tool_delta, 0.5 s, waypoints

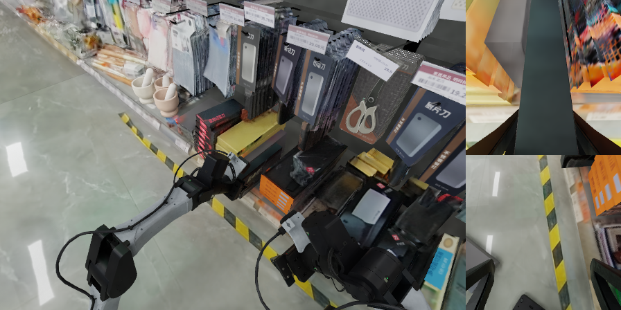R 127 616 249, -39 78 49, 79 0 62, 98. L 13 689 515, 56 62 55, 70 -1 -71, 45. Camera 886, -2 73 68, 100 2 0

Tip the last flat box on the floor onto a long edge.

R500500500500500500500 L464512452498499499501
